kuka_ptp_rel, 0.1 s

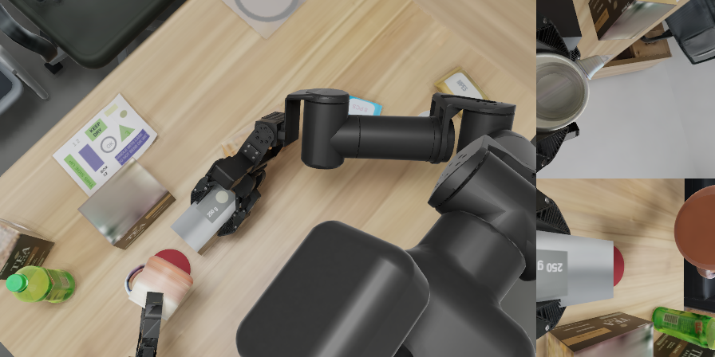R joints -5 -38 33 -115 0 25 57, 330 -16 80, 0 76 -64, 100 0 1, 68. L joints 39 20 21 -124 83 53 -33, 284 139 206, 61 -79 1, -22 -16 96, 79. Camera 130 21 1109, 16 -17 -97, -74 -68 0

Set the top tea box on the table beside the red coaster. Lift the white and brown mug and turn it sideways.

R: PTP_REL {A1 0.24, A2 0.16, A3 0.02, A4 0.28, A5 0.07, A6 -0.01, A7 -0.38}
R: GRIP(99.7)
L: PTP_REL {A1 -0.04, A2 -0.16, A3 -0.30, A4 0.13, A5 0.01, A6 -0.04, A7 -0.16}
L: GRIP(37.7)
